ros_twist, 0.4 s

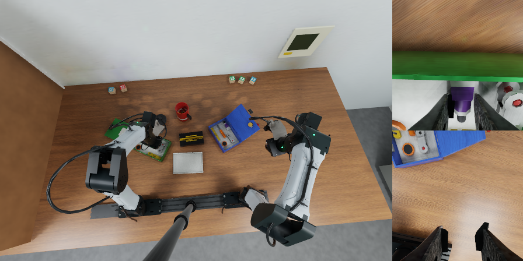R 210 -355 215, 21 4 -98, 21 -98 0, 38. L 314 184 20, 1 -1 -100, -46 -89 0, 27. Camera 55 -27 896, 34 -2 -94, -8 -100 -1

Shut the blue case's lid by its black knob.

right_twist: {linear: {x: 0.055, y: 0.005, z: 0.003}, angular: {x: 0.05, y: 0.04, z: -0.36}}
right_gripper: {position: 0.038}
left_twist: {linear: {x: 0.011, y: -0.005, z: 0.049}, angular: {x: 0.00, y: 0.00, z: -0.02}}
left_gripper: {position: 0.026}
